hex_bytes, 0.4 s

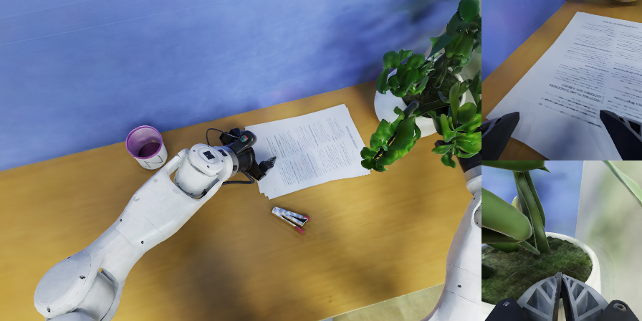R 498 753 412, -11 11 99, 99 -1 12, 0. L 52 880 371, 58 65 49, 64 -1 -77, 80. Camera 911, 0 93 36, 100 0 0

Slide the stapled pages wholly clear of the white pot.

800800800800800800FFF8317E97C4800800800000
